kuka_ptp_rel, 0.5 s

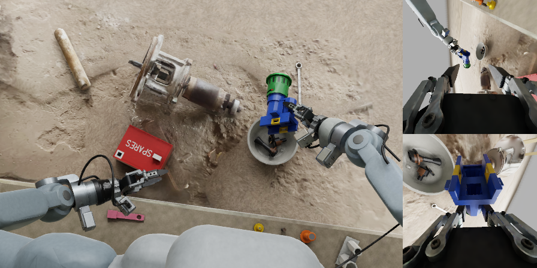R joints -38 44 -31 72 -64 21 1, 502 -164 210, 49 59 -65, 25 62 75, 34. L joints 48 -18 59 -92 57 -8 -43, 237 172 290, 40 -84 -36, -23 29 -93, 67. Camera 100 44 1551, 21 3 -98, 14 -99 0

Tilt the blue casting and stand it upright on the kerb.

R: PTP_REL {A1 -1.43, A2 -7.01, A3 4.44, A4 11.10, A5 28.49, A6 6.57, A7 -20.42}
R: GRIP(0.0)
L: PTP_REL {A1 -5.83, A2 -10.62, A3 -5.36, A4 7.63, A5 21.06, A6 7.41, A7 -11.16}
L: GRIP(67.6)
